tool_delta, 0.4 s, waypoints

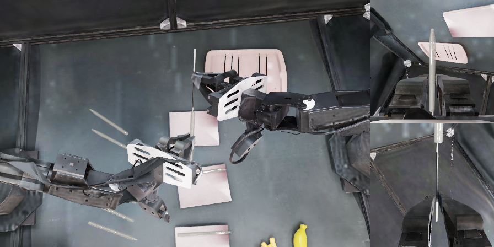R 17 636 307, -76 44 48, -65 -55 -53, 2. L 0 729 212, 56 60 58, -83 37 41, 8. Camera 937, -1 95 32, 100 1 0

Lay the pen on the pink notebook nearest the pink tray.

R505501499500500500498 L500500500500500500492
